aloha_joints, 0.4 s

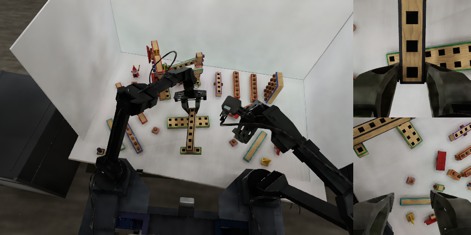R joints 38 -44 40 -10 73 -22, 186 -184 307, 36 8 -93, 82 -50 28, 55. L joints -32 33 -8 -22 76 -22, 342 -15 129, -32 -21 -92, 3 97 -23, 31. Camera -197 31 996, 50 3 -87, 7 -100 1
[-0.567, 0.569, -0.144, -0.377, 1.325, -0.382, 0.46, 0.665, -0.763, 0.700, -0.172, 1.276, -0.381, 0.80]

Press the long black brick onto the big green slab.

[-0.530, 0.618, -0.106, -0.429, 1.334, -0.458, 0.00, 0.547, -0.761, 0.699, -0.172, 1.252, -0.330, 0.82]
